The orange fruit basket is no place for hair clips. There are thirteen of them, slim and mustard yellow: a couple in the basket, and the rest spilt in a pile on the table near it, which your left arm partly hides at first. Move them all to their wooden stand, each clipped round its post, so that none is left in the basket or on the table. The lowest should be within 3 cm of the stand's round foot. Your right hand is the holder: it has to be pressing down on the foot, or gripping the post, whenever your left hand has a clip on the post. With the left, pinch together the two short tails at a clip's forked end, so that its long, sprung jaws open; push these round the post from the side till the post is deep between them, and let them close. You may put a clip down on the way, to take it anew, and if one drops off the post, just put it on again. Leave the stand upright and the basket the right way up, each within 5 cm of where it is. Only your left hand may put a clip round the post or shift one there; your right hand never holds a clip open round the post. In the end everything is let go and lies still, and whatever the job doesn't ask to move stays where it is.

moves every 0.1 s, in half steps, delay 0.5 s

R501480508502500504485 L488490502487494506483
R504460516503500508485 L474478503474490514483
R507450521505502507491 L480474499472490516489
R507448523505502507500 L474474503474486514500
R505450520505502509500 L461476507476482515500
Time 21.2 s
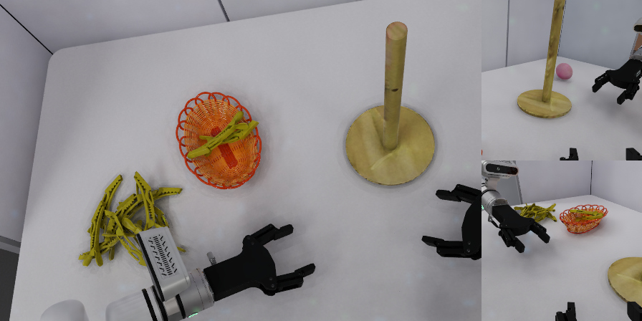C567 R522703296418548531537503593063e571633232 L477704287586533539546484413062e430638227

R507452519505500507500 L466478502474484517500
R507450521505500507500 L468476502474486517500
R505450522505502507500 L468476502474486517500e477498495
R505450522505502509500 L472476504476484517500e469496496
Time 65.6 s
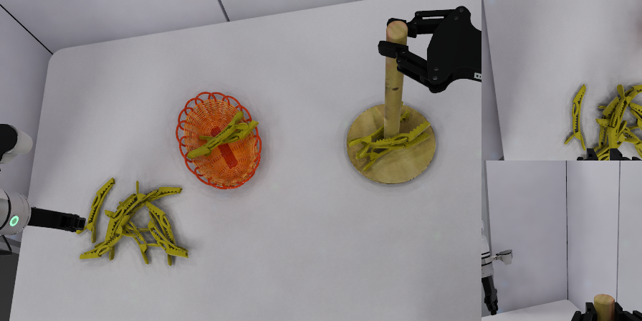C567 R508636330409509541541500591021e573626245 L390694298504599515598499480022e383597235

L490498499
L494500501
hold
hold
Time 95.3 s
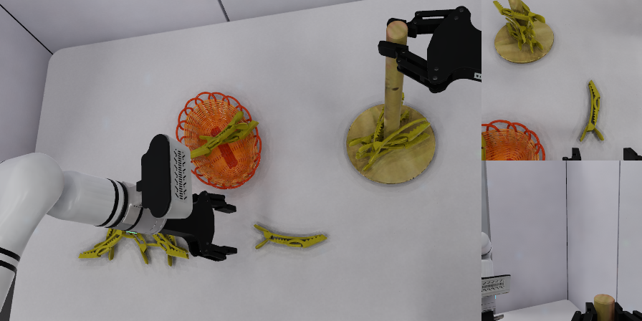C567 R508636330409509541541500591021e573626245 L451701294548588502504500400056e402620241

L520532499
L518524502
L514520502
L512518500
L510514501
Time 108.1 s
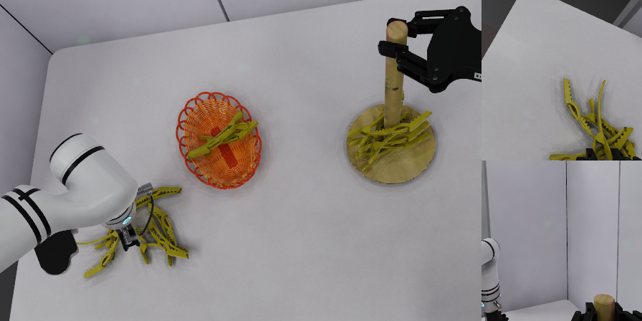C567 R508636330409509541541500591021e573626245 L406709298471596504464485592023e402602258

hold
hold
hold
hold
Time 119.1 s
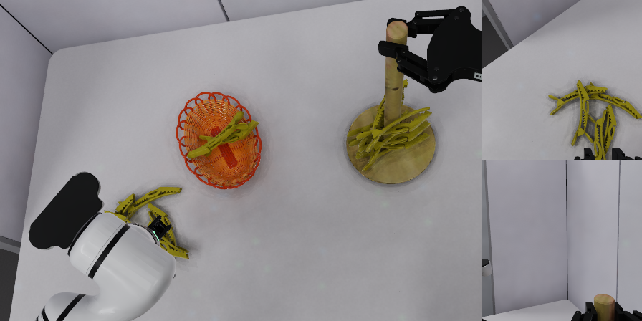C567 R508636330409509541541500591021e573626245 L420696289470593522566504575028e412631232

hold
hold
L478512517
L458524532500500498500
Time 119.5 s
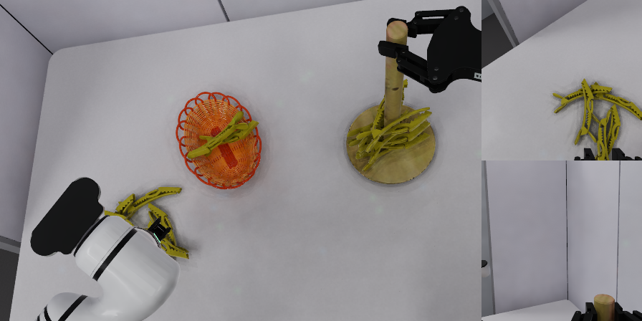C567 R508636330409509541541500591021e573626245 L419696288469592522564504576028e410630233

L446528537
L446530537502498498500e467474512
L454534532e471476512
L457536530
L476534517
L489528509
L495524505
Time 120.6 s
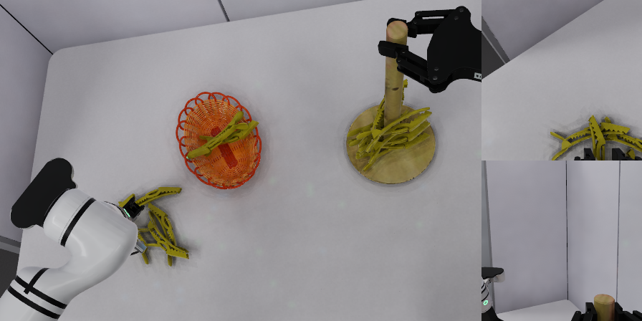C567 R508636330409509541541500591021e573626245 L405708300470593523564502577028e404625235

L496502502500500500473
L500502498500500500486
L500500498500500500486
L500492498500500500486
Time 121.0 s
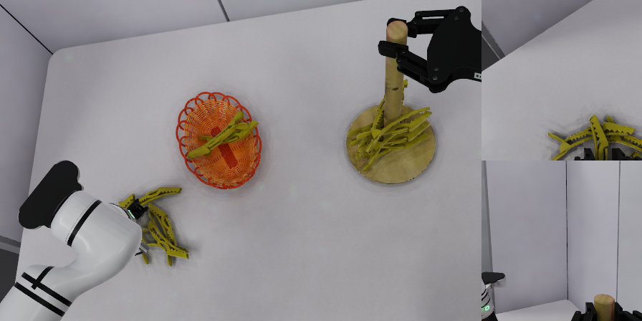C567 R508636330409509541541500591021e573626245 L404713300470593523564502577028e405625236

L500482498
L498456498
L498434498
L494456501
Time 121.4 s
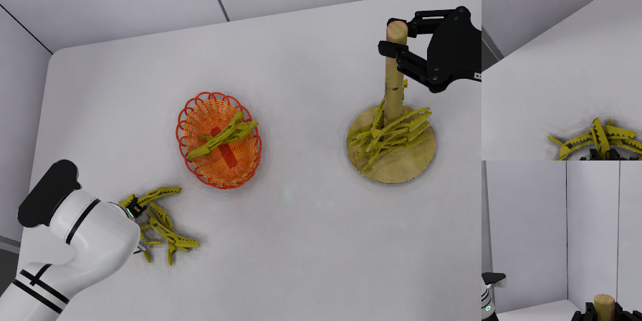C567 R508636330409509541541500591021e573626245 L404713301471593523564502577015e404624237

L496486501
hold
hold
hold
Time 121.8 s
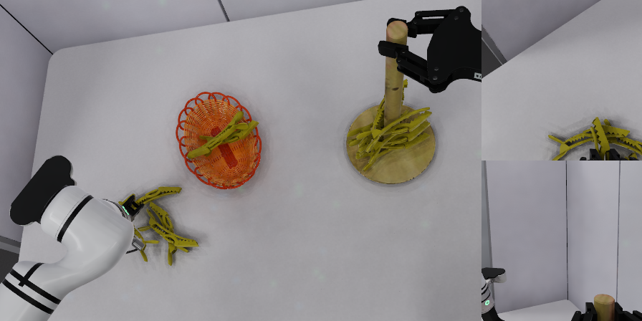C567 R508636330409509541541500591021e573626245 L404707301471593523564501576015e402623237

hold
L529494504496514499490
L556488509490526497490
L571486515490532497490
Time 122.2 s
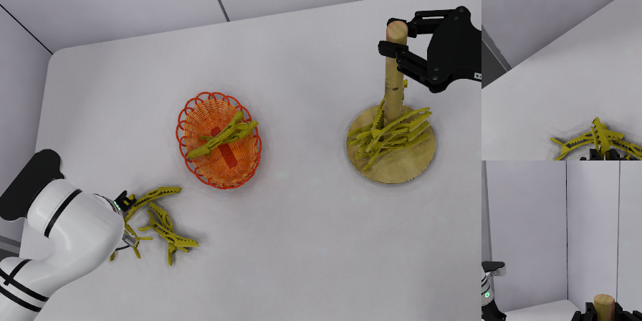C567 R508636330409509541541500591021e573626245 L404703301471593523564501577015e401621238

L571488515490532497490
L572492513492532497490
L570492513492532497490e528504527
L570494511491532495490e532504526
L574496511491530495490
L572498511492532497490
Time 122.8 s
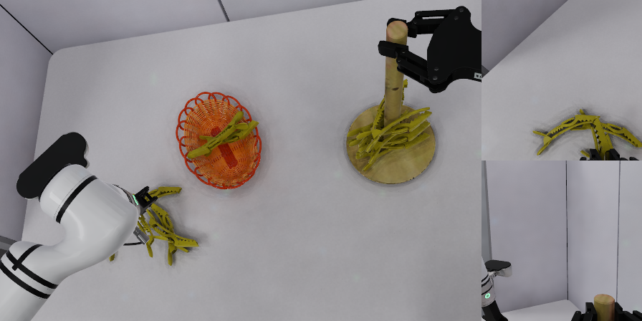C567 R508636330409509541541500591021e573626245 L412701302475594522575505566015e402620242

L572498513494534497490
L572500513493532495490
L574502513493532495490
L574502513495532495490
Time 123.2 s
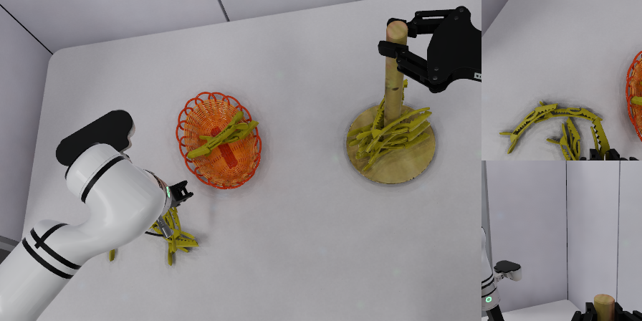C567 R508636330409509541541500591021e573626245 L427699305482596521589507545015e407619248

L574504511497532494490e541504517
L572508511498532496490e542506515
L574512511495532495490
L574514511497534494490
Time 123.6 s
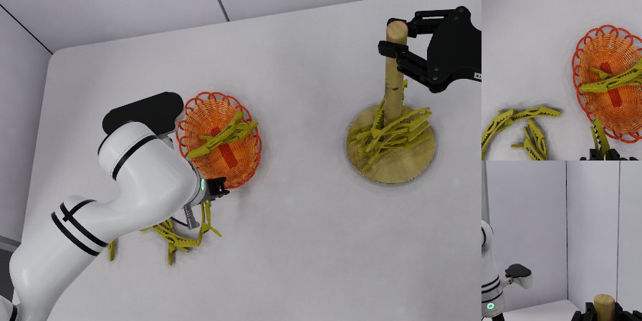C567 R508636330409509541541500591021e573626245 L443699307490598518598507519015e414618255

L570518511499532494490
L566528510497532494490
L562534508497532494490
L549540504499532494490
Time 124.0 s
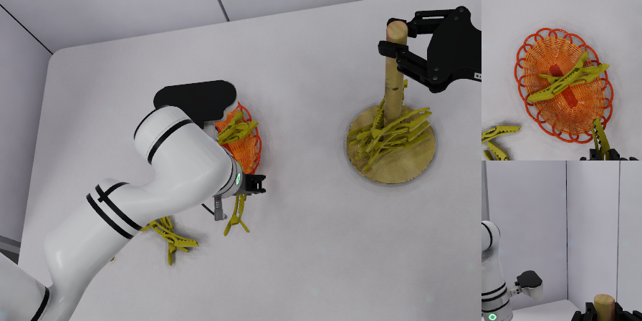C567 R508636330409509541541500591021e573626245 L457701310497599516600504495015e422618259

L534546502501532494490
L516536500499518496490
L508524499
L504516499
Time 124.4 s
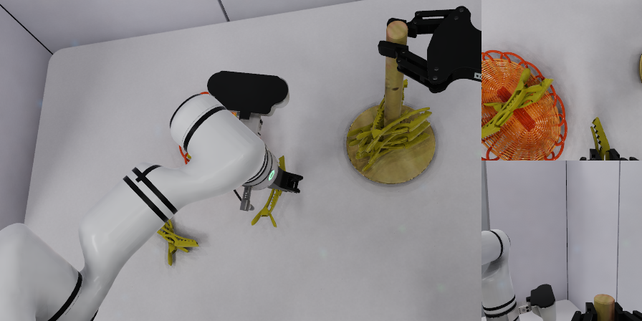C567 R508636330409509541541500591021e573626245 L470705312505599514595500470015e430617262

L502512500
L502508500500500500516
L502504500500500500516
L502502500500500500513
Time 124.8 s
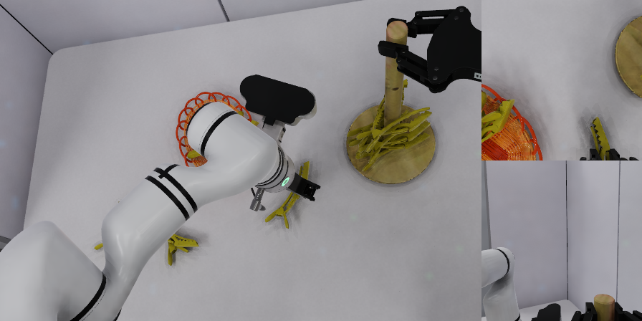C567 R508636330409509541541500591021e573626245 L475713312510599513589497454015e434618262

hold
L493486489506500497528
L485470476512500496528
L463472464514500496517
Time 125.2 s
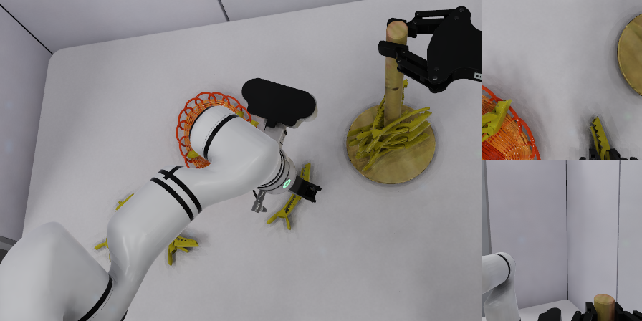C567 R508636330409509541541500591021e573626245 L476715312510599513589497454022e435618262

L457474461518500496500
L456476459518498496500
L458476459517498494500e425510433
L471488476510498497500
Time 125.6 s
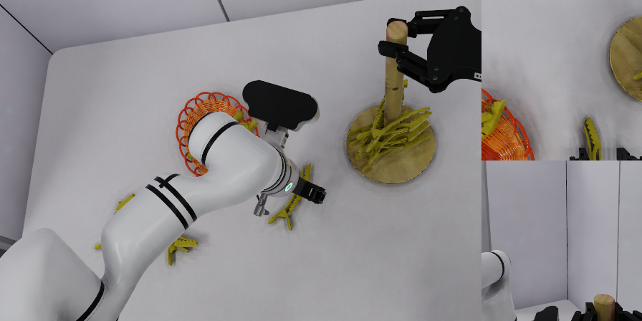C567 R508636330409509541541500591021e573626245 L477713311512598516589496454047e431619260

L469486478510500497500
L472472469515500494500
L462474457516498496500
L462474459518498496500
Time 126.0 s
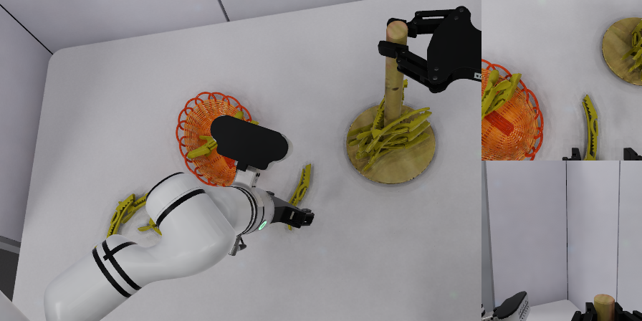C567 R508636330409509541541500591021e573626245 L471706303517594528588498453057e415624248

L475486475510500497500
L485500492
Le503506490
Le505506491
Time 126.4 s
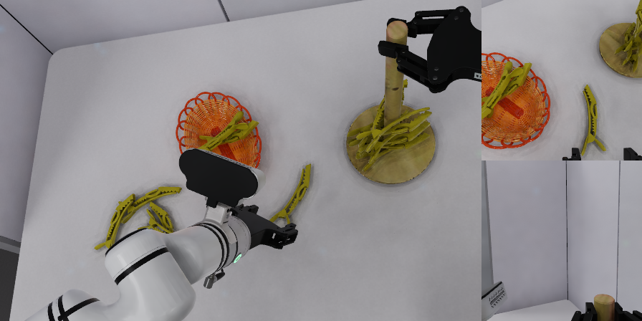C567 R508636330409509541541500591021e573626245 L466701297521591537588499453057e405624237

L502502498
hold
hold
hold
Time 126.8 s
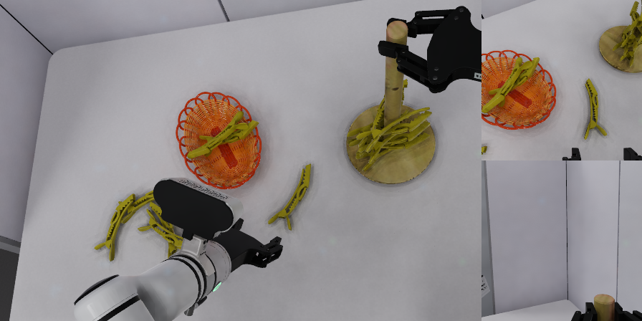C567 R508636330409509541541500591021e573626245 L462699293522588542588501453057e399624228

hold
L511522511496492502494
L523544519492486503494
L533546524492486503500
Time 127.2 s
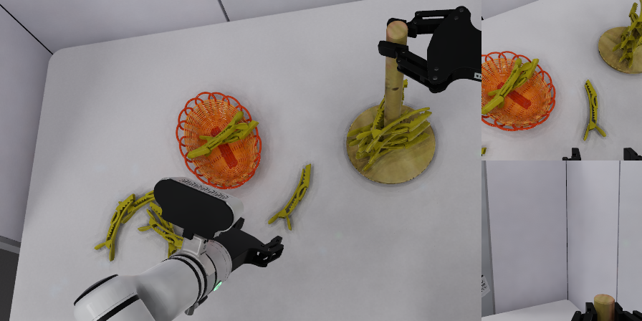C567 R508636330409509541541500591021e573626245 L462699293522588542588500453057e400624227

L531544522492486503500
L524534517496492501500
L516524514
L507520511
L507516509
L507512507
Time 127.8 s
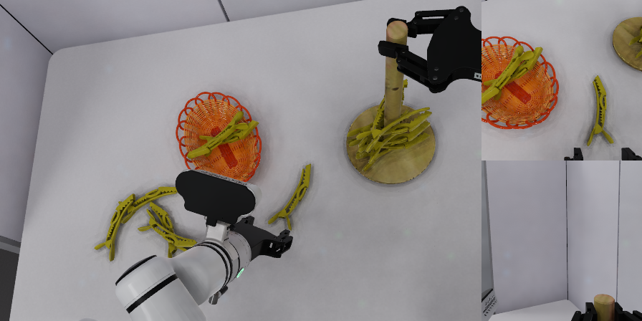C567 R508636330409509541541500591021e573626245 L464708296515591539592501462052e409629232

L505510507
L505506505502502500460e494492515
L504502503502502500460e492490517
L497500504500502502472
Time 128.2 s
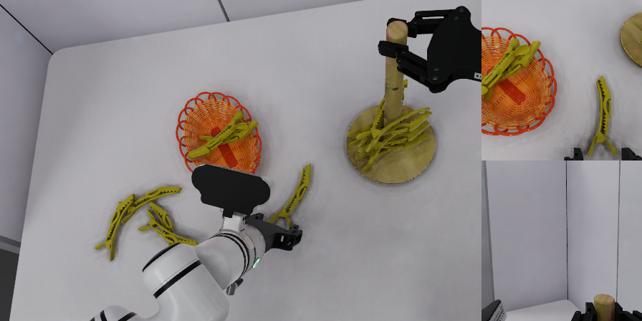C567 R508636330409509541541500591021e573626245 L466713298514591538593500465052e414631234

L498498502500500500488
L502498500500500500488
L500500500500500500488
L500492500
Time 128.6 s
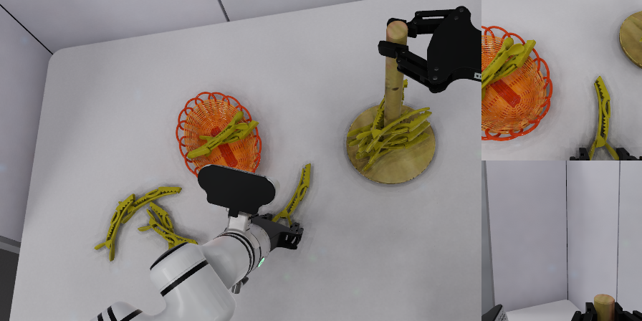C567 R508636330409509541541500591021e573626245 L468715299515591539593500464031e414631235

L500484500
L500468500
L500456502
L500472502
L498492500
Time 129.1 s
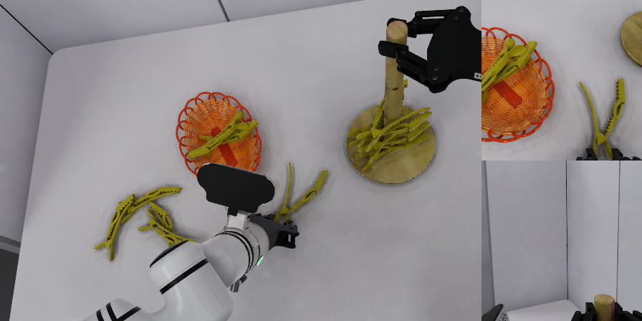C567 R508636330409509541541500591021e573626245 L467715300514591539593501464023e413630237

hold
hold
hold
L513476490500514500490
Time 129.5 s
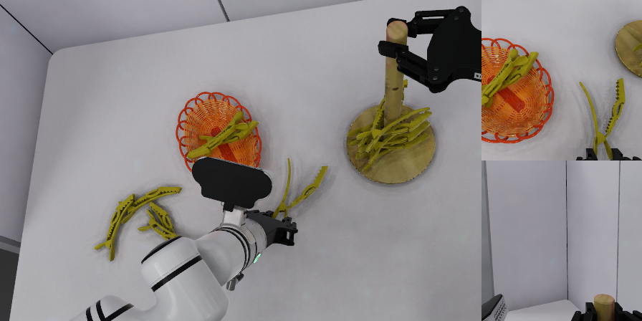C567 R508636330409509541541500591021e573626245 L468709300515591539593501463023e412629238

L524452481498530500490
L524442485500534500490
L519442488500534502490
L515440494500534502490
L512436500502534500490e479464527
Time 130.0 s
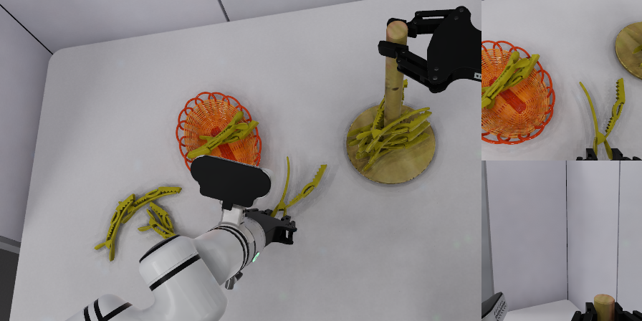C567 R508636330409509541541500591021e573626245 L468707299515591538592501462023e411628239

L506438515502534500490e479462527
L505444524502532498490
L507456541504528498490
L511466551502526500490
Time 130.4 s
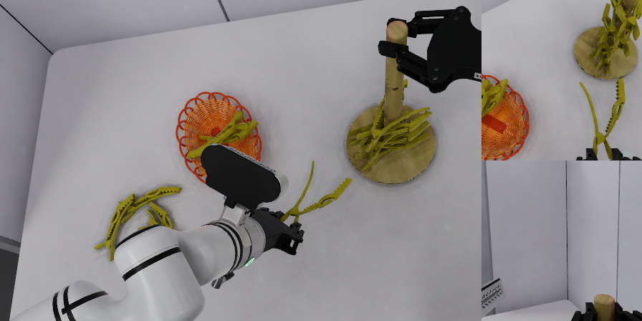C567 R508636330409509541541500591021e573626245 L474696295524591532580500440023e406621244

L523476553502516500490
L533484554502506498490
L544492545
L550492542
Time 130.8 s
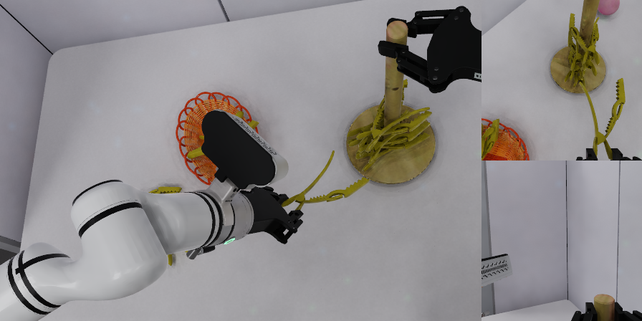C567 R508636330409509541541500591021e573626245 L476684298533591527562501422023e403613251

L559496539
L562498540
L559496535
L552496530e557502519
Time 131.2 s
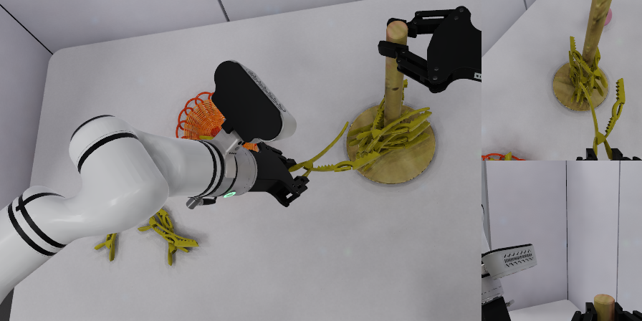C567 R508636330409509541541500591021e573626245 L479680308535591524554501416023e406608258

L541498523e546504512
L532502514
L522500511
L517498510
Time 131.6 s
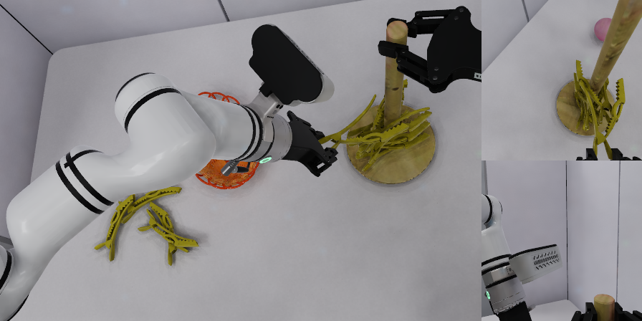C567 R508636330409509541541500591021e573626245 L489680317535591524554501416023e417607265

L511500505500500500514
L506498501500500500514
L502498500500500500511
L502500500
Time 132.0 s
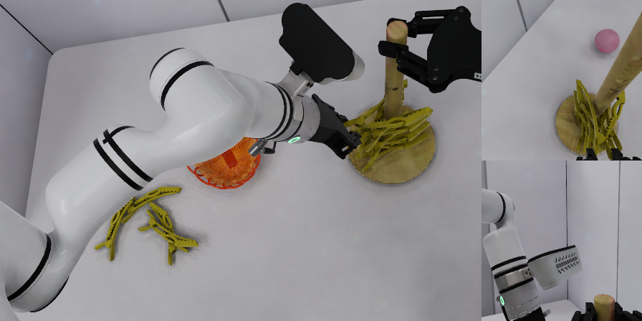C567 R508636330409509541541500591021e573626245 L497680322535590524554501416023e427607268

hold
hold
hold
L491490495500500500509
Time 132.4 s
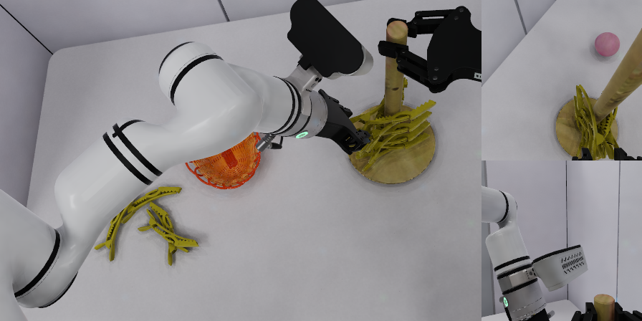C567 R508636330409509541541500591021e573626245 L499679323536590524554501416034e429606269

L483480490500500500509
L470470484500500500506
L461462477
L472476487
L488494498
hold
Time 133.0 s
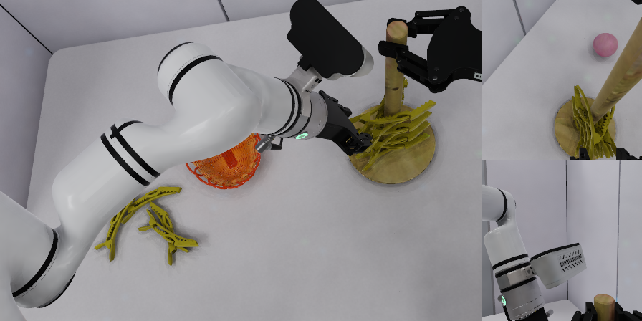C567 R508636330409509541541500591021e573626245 L499679322536590524553501415039e428606269

hold
hold
hold
L472508489502496498506
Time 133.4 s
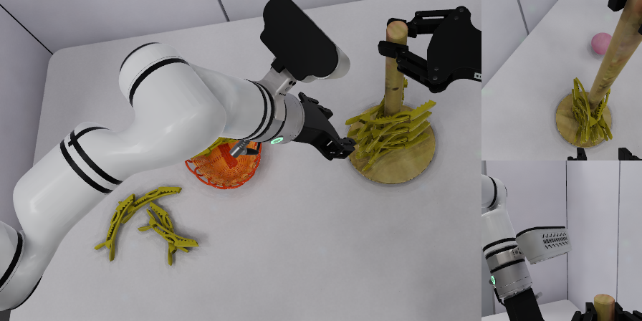C567 R508636330409509541541500591021e573626245 L493672319536590524553501416044e421604268

L447514481502494498506
L431520479502492500500
L433516478502492500500
L435518478502492500500
L433518478502490498500
L435516478502490498500
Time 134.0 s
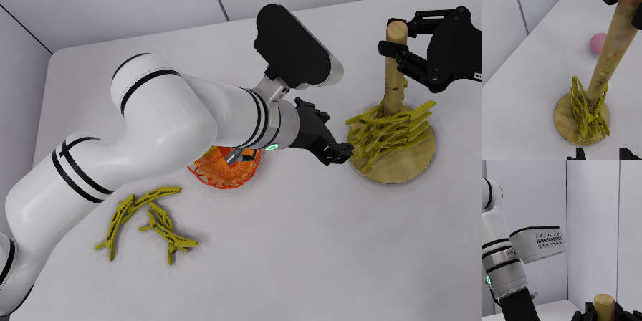C567 R508636330409509541541500591021e573626245 L491673317537590525554501416048e418606266

L433516478502492500500e458520439
L435516478504492498500e461520434
L434520474502492498500
L434518474502492498500
